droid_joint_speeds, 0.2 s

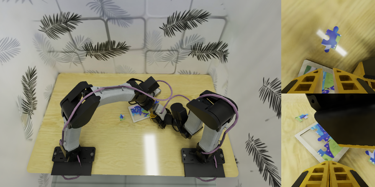R joints 36 106 8 66 -25 -15, 206 -71 16, 37 80 -47, 91 -42 0, 0. L joints -53 116 79 -33 2 -10, 261 -50 39, 17 -28 -94, -69 -72 9, 14. Camera -123 -16 866, 48 1 -88, 1 -100 0

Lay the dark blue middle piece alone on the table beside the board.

[0.00, 0.04, 0.00, 0.04, 0.00, 0.00, 1.00, -0.05, -0.07, 0.00, -0.28, -0.08, -0.70, 0.83]
